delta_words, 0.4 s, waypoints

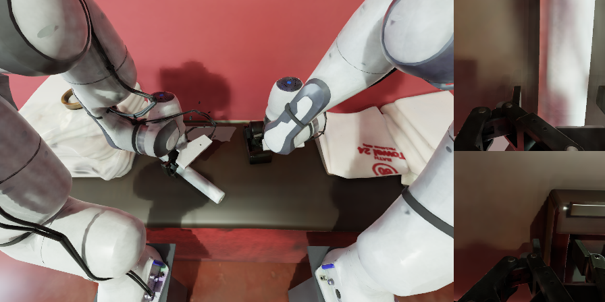R 155 681 570, -1 98 18, -99 0 -10, 40. L -184 696 473, 0 100 0, -59 0 -80, 80. Camera 728, -1 78 63, 100 2 0

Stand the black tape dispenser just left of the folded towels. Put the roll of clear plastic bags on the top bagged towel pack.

R up 1 near 1 close 40 L up 2 near 1 tipaway 0 close 40
